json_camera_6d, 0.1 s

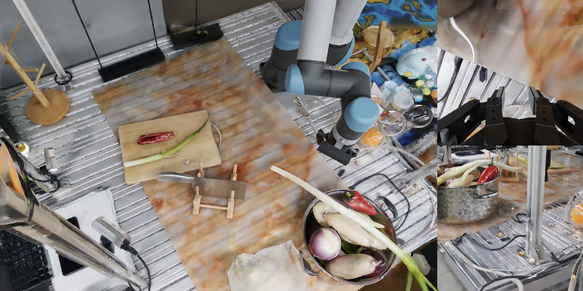R 369 19 1048, 5 35 94, -84 -49 23, 34. Camera 1036, 4 -46 -89
{"arm": {"position": [0.369, 0.019, 1.048], "rotation": [-0.543, 0.796, -0.267, -0.838, -0.494, 0.230], "gripper": 0.034}}

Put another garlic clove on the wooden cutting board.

{"arm": {"position": [0.474, 0.034, 1.063], "rotation": [-0.537, 0.823, -0.182, -0.838, -0.497, 0.226], "gripper": 0.034}}
